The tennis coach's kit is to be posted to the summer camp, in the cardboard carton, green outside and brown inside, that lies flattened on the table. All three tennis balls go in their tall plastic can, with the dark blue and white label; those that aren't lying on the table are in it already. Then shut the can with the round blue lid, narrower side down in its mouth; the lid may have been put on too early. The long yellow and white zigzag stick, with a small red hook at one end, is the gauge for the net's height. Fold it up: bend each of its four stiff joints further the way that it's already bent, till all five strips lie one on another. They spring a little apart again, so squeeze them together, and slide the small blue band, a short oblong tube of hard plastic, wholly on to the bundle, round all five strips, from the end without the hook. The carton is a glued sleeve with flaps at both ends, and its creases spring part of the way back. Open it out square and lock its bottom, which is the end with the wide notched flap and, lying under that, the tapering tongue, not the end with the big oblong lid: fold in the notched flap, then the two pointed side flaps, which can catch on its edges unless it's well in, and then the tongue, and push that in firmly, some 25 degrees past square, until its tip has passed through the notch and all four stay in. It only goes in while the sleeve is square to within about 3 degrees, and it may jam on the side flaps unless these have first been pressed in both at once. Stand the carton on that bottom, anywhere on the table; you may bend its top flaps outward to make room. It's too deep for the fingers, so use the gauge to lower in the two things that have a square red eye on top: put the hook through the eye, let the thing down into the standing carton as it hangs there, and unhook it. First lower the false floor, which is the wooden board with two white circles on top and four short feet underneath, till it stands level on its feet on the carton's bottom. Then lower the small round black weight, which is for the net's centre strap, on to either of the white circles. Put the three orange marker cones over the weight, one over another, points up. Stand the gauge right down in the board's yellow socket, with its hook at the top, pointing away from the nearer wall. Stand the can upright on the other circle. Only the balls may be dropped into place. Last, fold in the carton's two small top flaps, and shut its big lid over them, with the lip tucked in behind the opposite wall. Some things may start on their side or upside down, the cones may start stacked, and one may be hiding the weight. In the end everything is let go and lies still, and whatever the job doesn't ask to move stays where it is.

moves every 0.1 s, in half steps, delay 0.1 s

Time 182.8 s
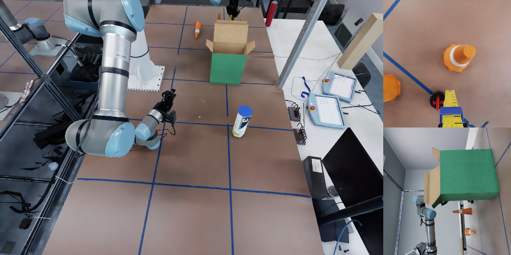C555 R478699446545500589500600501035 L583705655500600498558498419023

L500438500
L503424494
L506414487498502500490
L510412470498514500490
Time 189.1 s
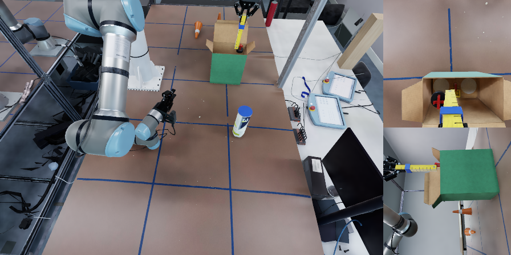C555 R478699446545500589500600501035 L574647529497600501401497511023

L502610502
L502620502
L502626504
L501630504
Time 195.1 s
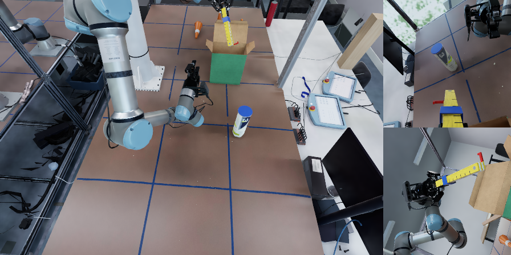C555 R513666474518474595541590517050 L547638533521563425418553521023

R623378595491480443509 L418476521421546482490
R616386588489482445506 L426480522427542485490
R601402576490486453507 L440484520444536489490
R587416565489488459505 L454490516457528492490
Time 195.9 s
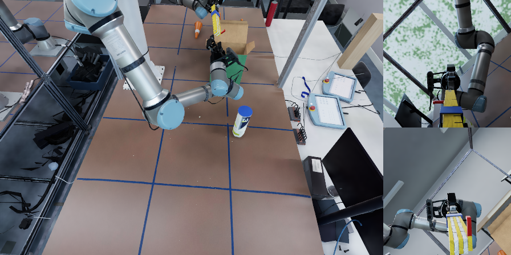C555 R535644491497478597568571518061 L535635536503524403428568514023

R511490509497498494500
R506494503
R504498501
hold
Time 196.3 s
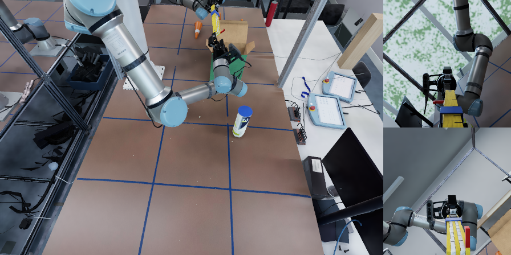C555 R536643492496479598570569518061 L535635536503523403429568514023

hold
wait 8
R500500512
R499500522
R499498540
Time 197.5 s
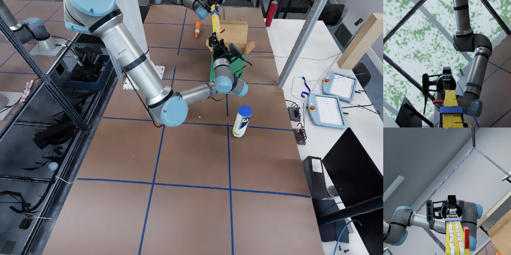C555 R537643492496479598570569517061 L535635536503523403429569514023

R495496555
R496490565
R495488569
R494488563
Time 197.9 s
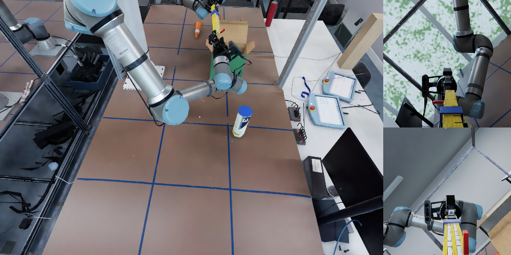C555 R537642498496479598570569517061 L535635536503523403429569514023

R495488555
R495492541
R495494527
R496496517502500500460
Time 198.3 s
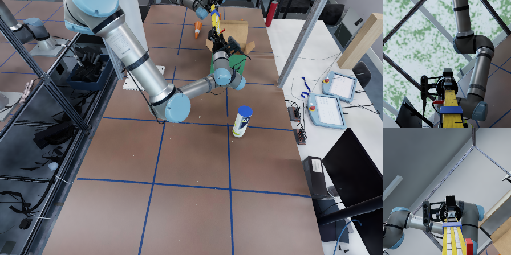C555 R536641504496479598570569517061 L535634536503523403429569514023

R497498510502500500460
R497498506502500500460
R497500504
R497500504500500500460
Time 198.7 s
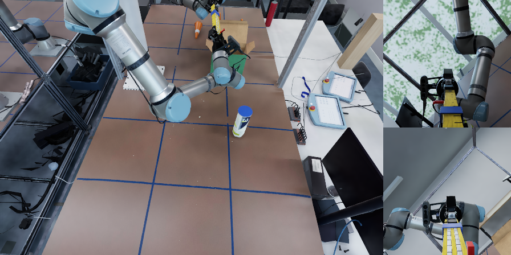C555 R536641505497479598570569518040 L535634536503523403429569514023

R498500502500500500460
R498500502500500500467
R498500500500500500467
R498500500500498500467 L500500498500500500527
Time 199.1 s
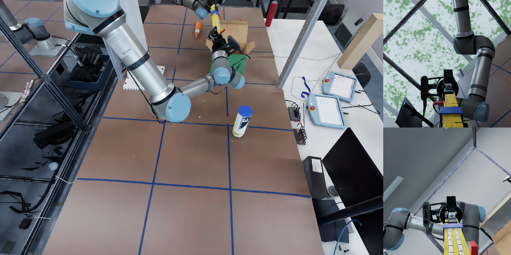C555 R536641505497479598570569518032 L535634536503523403429569514023

L500500498500500500527
L499498510500500500527
L499494520500500502527
L500490544500500502525
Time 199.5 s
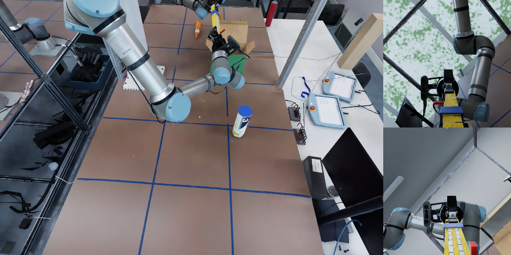C555 R536640506496478598570569518032 L534635536502523403429569514039

L499484569500500500511
L498480579
L499480585
R500498498495504505490 L497482573
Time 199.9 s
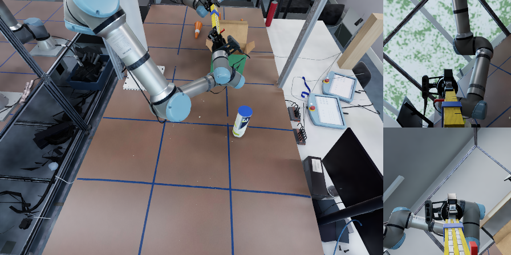C555 R536641505496478598570569518032 L534633544502523403429569514050

R498498496491506511490 L498484561
R493494491483514524490 L507496554505494505500
R486492486474520536490 L517504550507490509500
R481490480466528551490 L537524568518478518500
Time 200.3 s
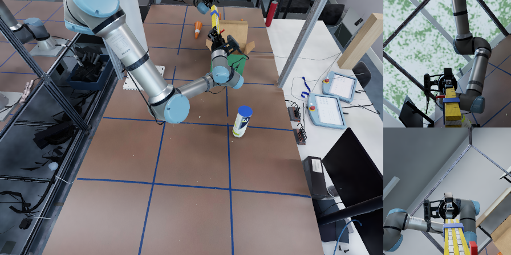C555 R535641505500483599566574513032 L534631551503523403428568514050

R475488477460536562490 L556538588526466527500
R472488473455540570490 L578556619537452538500
R468488472453544575490 L593570643542440547500
R466488468454548579490 L606578662547432552500
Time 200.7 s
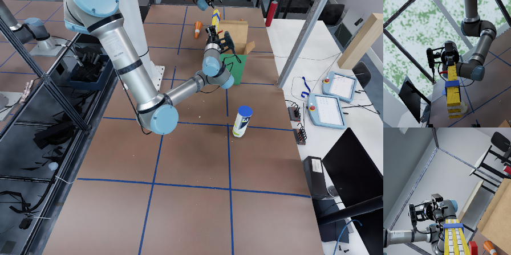C555 R533639503517503599544589490032 L542636562514536408419557510050

R466488468454550579490 L611584673548426556500
R463488466456552578490 L614586679546422559500
R463488466458554578490 L614586681544418561500
R461488465457556576490 L612586683540416561500
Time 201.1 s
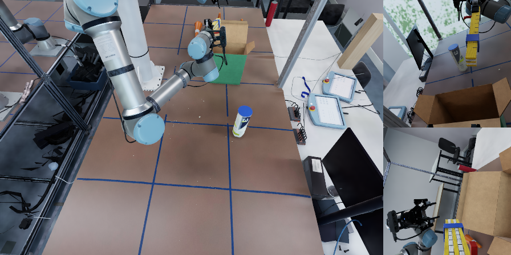C555 R529638500531529590509594467032 L555647583529558424407536492050

R461486465459558576490 L612586683538414560500
R461486463459560574490 L610586683536414560500
R461486463461562574490 L610586681536412558500
R459486463461564572490 L608586682532412558500
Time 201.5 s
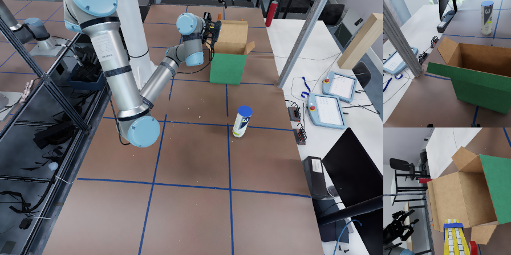C555 R525637496538555574470583454032 L569657604535577447409517463050

R459486463461566572490 L608584680532410556500
R457486463461568570490 L608582680528408557500
R457486463460570568490 L608582678527408555500
R457484463460572566490 L606582678525406555500
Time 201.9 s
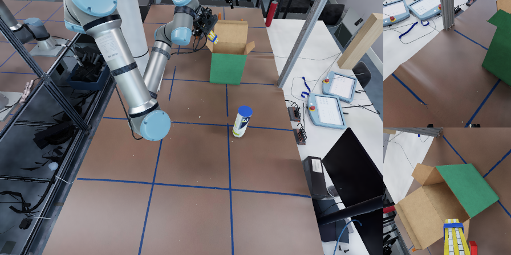C555 R521636493536577553435561455032 L583668626531591471426503433050

R455484463460572564490 L605580676523406553500
R455482463460574562490 L600576668521408552500
R455482463459574560490 L598574663521410550500
R455482465461572555490 L587564642518420544500
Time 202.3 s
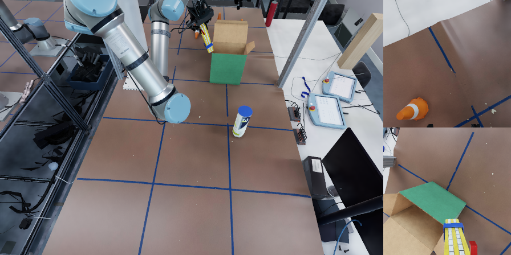C555 R516634489525592529410534471032 L595678647517598490457498410050

R459482467463570553490 L577556625515428538500
R462484473466562547490 L559542597512444529500
R467484476469556540490 L544532575509456523500
R473488481476544531490 L528530549504472514500
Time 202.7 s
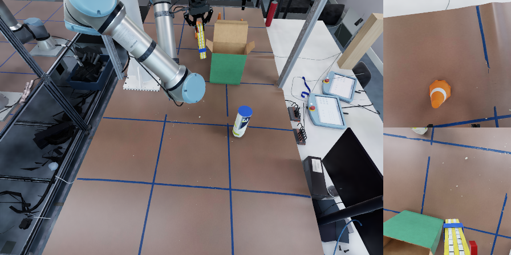C555 R512632486510599509401510494032 L604685661503600499484500401050

R480490484481534523490 L518530530503482508500
R487492490486522514490 L510546517501490504500
R493494493491514509490 L507562507
R497496494495508505490 L502574502
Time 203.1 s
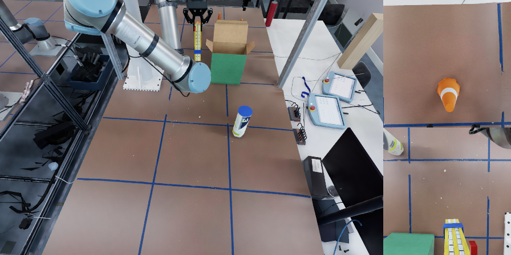C555 R510631484501600501400501507032 L606689665500600500491500400050

R499498496 L500580500
R499498496 L498570502
L498560500
L498540500
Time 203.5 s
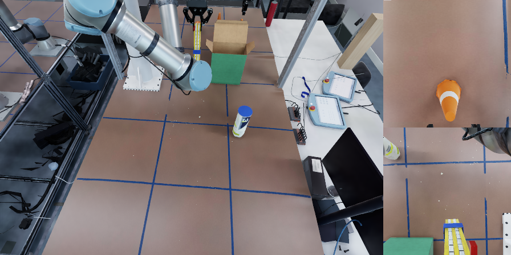C555 R509631484500600500400500509032 L607698665500600500491500400050

L498526500
L500516500
L500508502
L500506502
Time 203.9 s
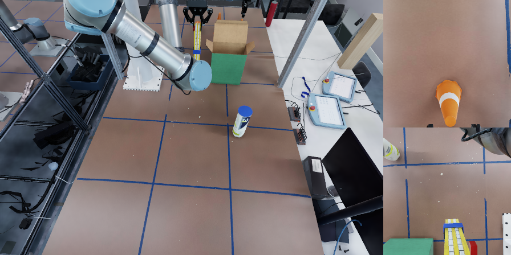C555 R509631484500600500400500509032 L606701665500600500491500400050

hold
hold
hold
hold
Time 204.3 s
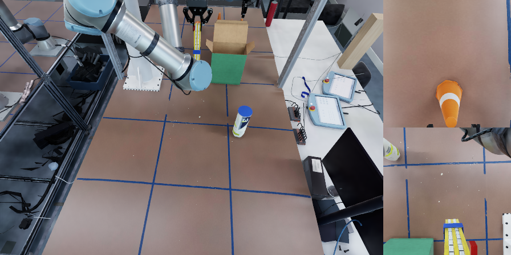C555 R509631484500600500400500509032 L606701665500600500492500400050

hold
L500510500
L500522500
L500540500
L500556500
L500558500
L500554500
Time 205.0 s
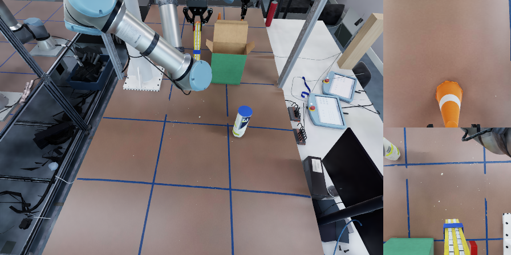C555 R509631484500600500400500509032 L607706665500600500492500400050

L500538500
L500524500
L500512500500500500460
L500506500500500500460
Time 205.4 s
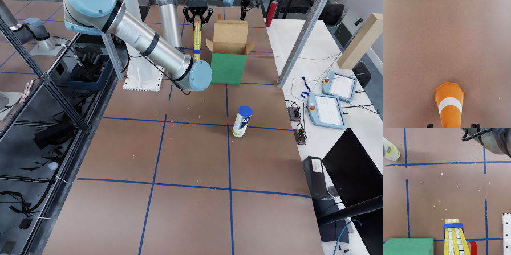C555 R509631484500600500400500509032 L607711665500600500492500400050

L500502500500500500460
hold
L500498500500500500460
L500498500500500500472
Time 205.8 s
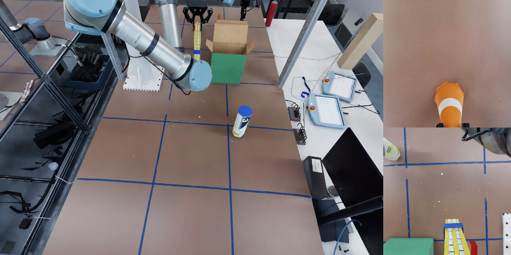C555 R509631484500600500400500509032 L607711665500600500492500400021

L500498500500500500479
L500498500500500500479
L500484500500500500479
L500470500
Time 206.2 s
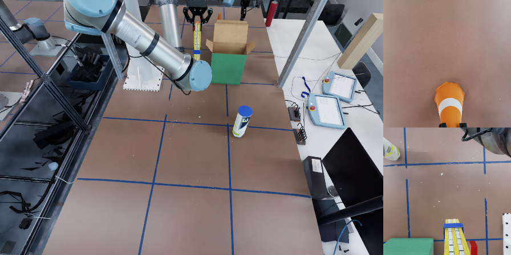C555 R509631484500600500400500509032 L606711665500600500492500400021

L501442494
L504418487
L507402459
L509392428
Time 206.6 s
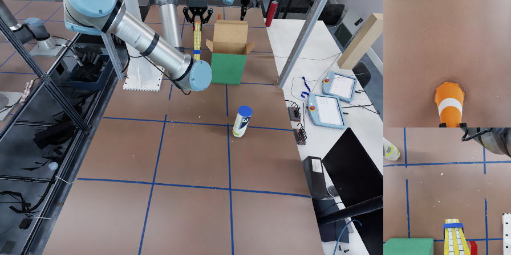C555 R509631484500600500400500509032 L606705664499600500492500400021

L512380394
L513372365
L514366347500502500490
L515360335
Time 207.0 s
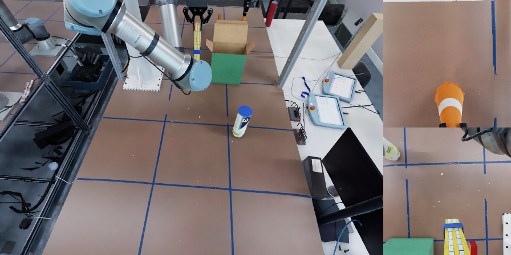C555 R509631484500600500400500509032 L608691651500600500492500400021

L514358329
L514358325
L513360323
L513360323500504500490
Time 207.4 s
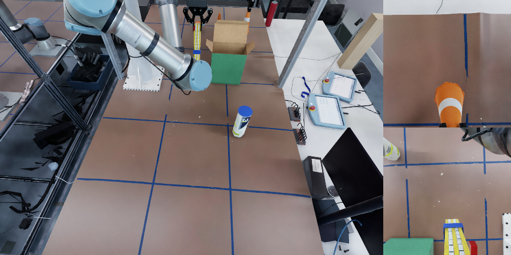C555 R509631484500600500400500509032 L610674631499600500491500400021

L513358323
L513360323
L511360323
L511360321
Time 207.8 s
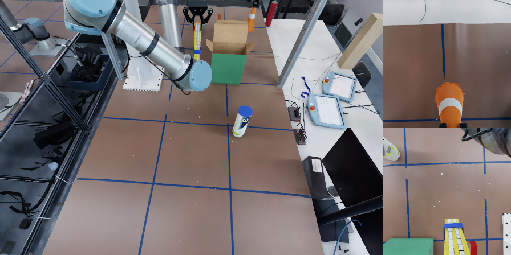C555 R509631484500600500400500509032 L611657610499600500490500400021

L507366318
L504372314
L495386307
L488398300
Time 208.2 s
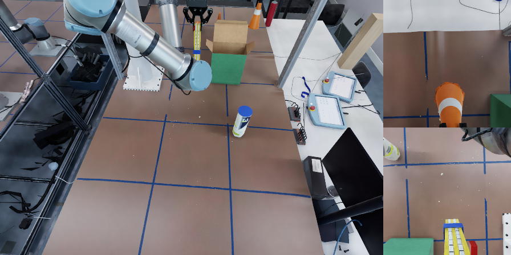C555 R509631484500600500400500509032 L612641588499600500490500401021

L478416297
L470430296
L449452309
L432470321
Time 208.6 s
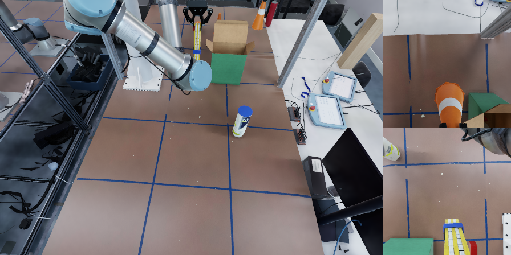C555 R509631484500600500400500509032 L610632564499600501490500401021

L402496337
L376518353
L364538370
L360550385
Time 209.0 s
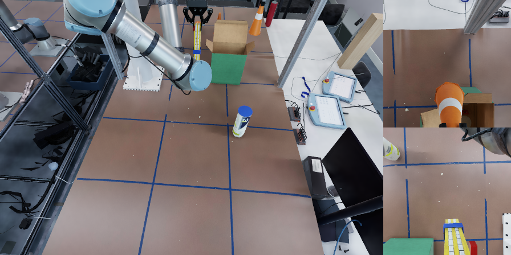C555 R509631484500600500400500509032 L598632545499600501490501401021

L377560407
L394568429
L421560448
L441550461
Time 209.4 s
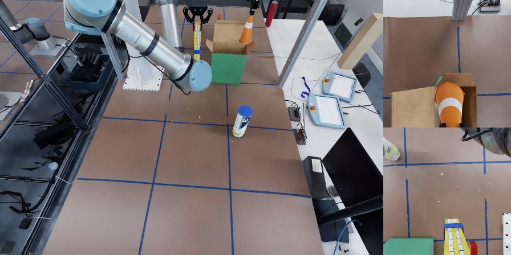C555 R509631484500600500400500509032 L584639535499600501490500401021

L462534475
L478522485
L489512491
L493506495
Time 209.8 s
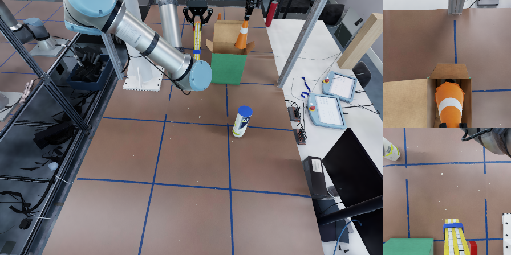C555 R509631484500600500400500509032 L579643532499600501490501401021

L498504496
hold
hold
hold
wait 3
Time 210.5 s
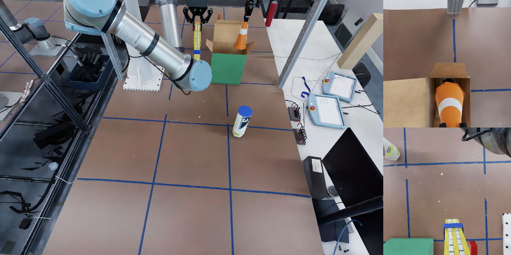C555 R509631484500600500400500509032 L579643531499600500490500401021

L498512502
L498526502
L498552502498500502490
L496572501
L498600500
L498622500
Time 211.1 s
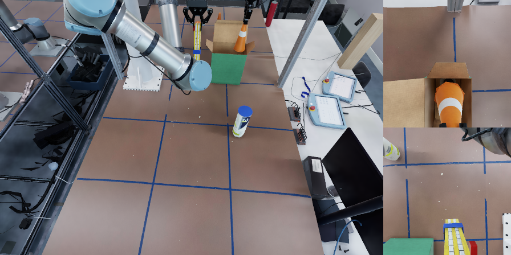C555 R509631484500600500400500509032 L579650532499600500490500401021

L498638500
L500648502
L500652502
L500654502
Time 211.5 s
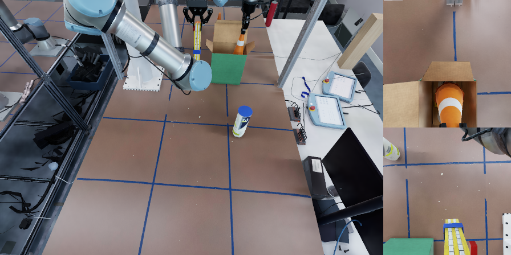C555 R509631484500600500400500509032 L579667532499600500490499401021

L502652500
L502652500
L502636500
L502622502
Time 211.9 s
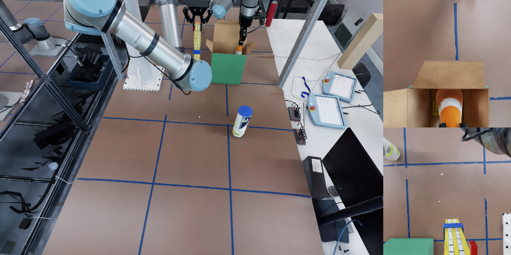C555 R509631484500600500400500509032 L579685531499600500490499401021

L502606502
L500594502
L500578502
L500564502
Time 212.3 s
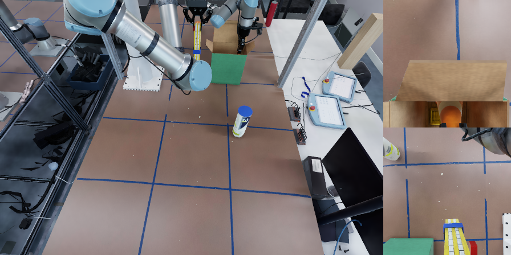C555 R509631484500600500400500509032 L579697532499600500490499401021

L500544502500500500514
L500528500500500500513
L500516500500500500513
L500508500500500500513
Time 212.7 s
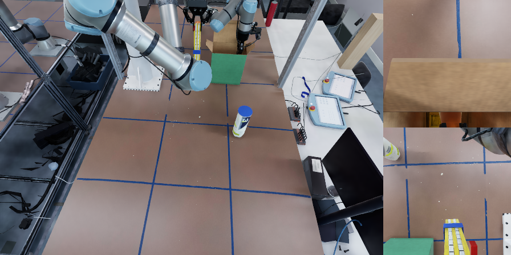C555 R509631484500600500400500509032 L579702532499600499490499401021

L500504500500500500513
hold
hold
hold
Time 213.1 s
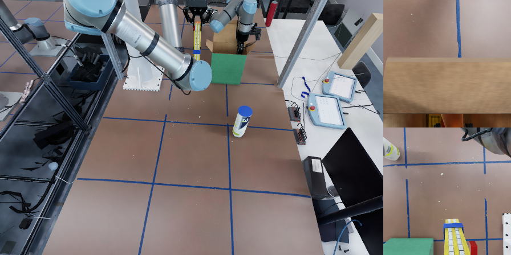C555 R509631484500600500400500509032 L579703532499600499490499401034

hold
L500486500
L500470500
L500432500
L502396500
L504356501
L502328502
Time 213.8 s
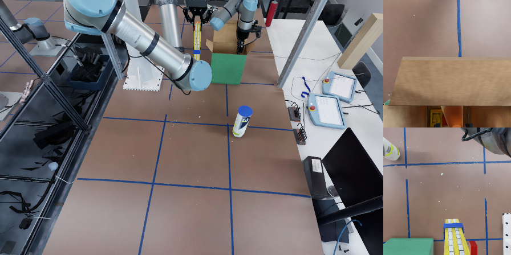C555 R509631484500600500400500509032 L579695532498600500490500401034

L503320524
L504318544
L506320576
L507322600
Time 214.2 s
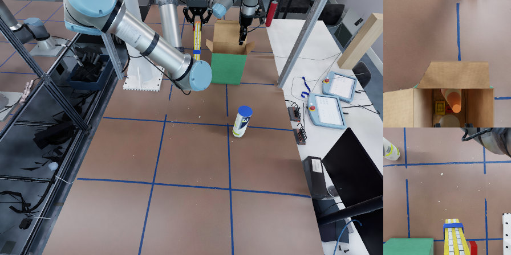C555 R509631484500600500400500509032 L579675535498600500490500401034

L504342621
L502364637
L494406658
L488438671
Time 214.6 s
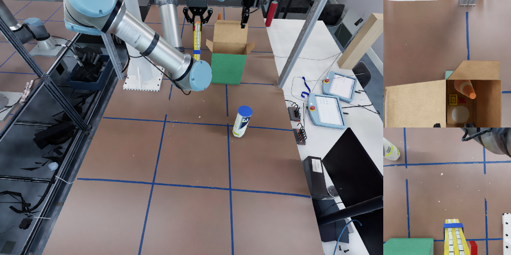C555 R509631484500600500400500509032 L580657550498600500490500401034

L480474690
L476498703
L471514713
L470522720
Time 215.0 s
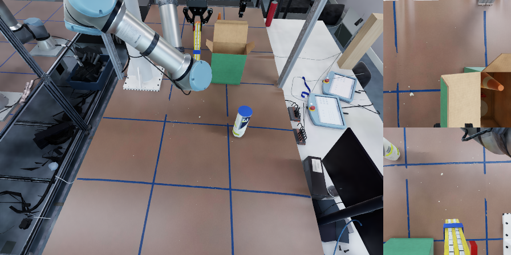C555 R509631484500600500400500509032 L578654573498600500490500401034

L468526722500498500506
L468528724500498500506
L468530724500498498507
L467532724500498498507
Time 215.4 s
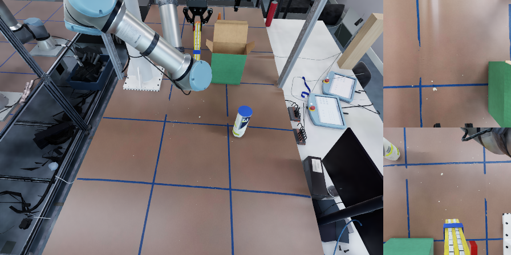C555 R509631484500600500400500509032 L574658599498600500490500400037

L468534722500498498506
L468538722
L470546720
L470552718
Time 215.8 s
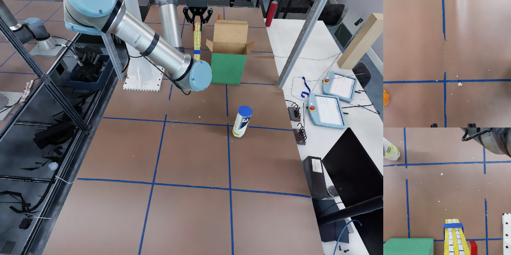C555 R509631484500600500400500509032 L570663626499600500491500400042

L471562715
L471570711
L473580709
L474588705
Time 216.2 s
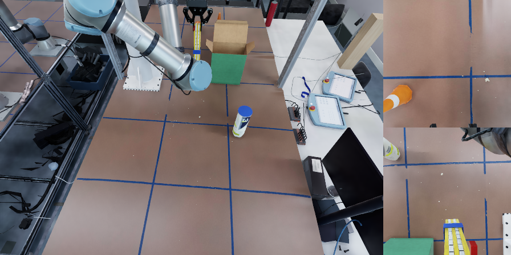C555 R509631484500600500400500509032 L567671652499600500491500400043

L476594701500500498506
L477598697500500498506
L480598676500500498507
L482596658500500498507
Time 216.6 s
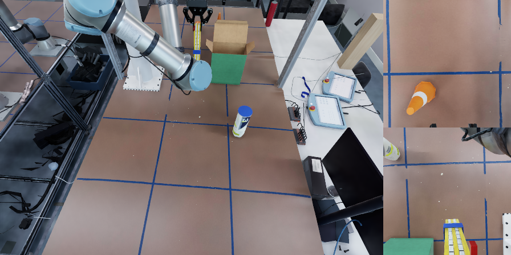C555 R509631484500600500400500509032 L564683676499600500491500400046

L485596619
L489598588
L493586555
L496574531
